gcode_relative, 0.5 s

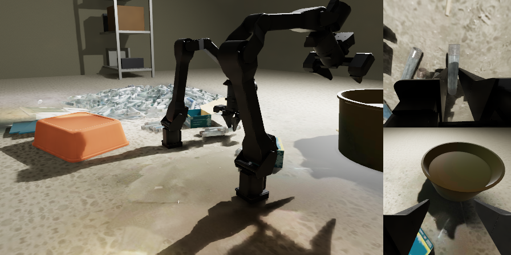R 351 -222 289, 76 1 -65, 2 -100 0, 86. L 286 213 34, 0 2 -100, 20 -98 -2, 17. Camera -483 -732 389, 49 82 -28, 86 -51 0

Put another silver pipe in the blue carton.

T2 G91 G1 X-24.6 Y106.1 Z64.9 A5.3 B1.3 C-9.3 S11.2
